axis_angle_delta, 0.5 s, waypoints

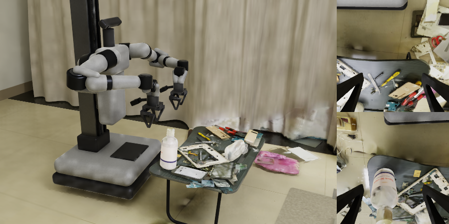R 307 -191 207, -1 -2 -100, 3 100 -2, 89. L 307 183 170, 2 0 -100, -3 100 0, 89. Camera 930 -1646 835, -33 88 -34, 94 35 0

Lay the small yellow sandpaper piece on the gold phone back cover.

right position: -0.2 0.0 -0.1; rotation: 0.20 0.95 0.24 0.3; gripper: 6.5
left position: 1.6 -5.7 -2.4; rotation: 0.06 0.14 -0.99 1.8; gripper: 7.7
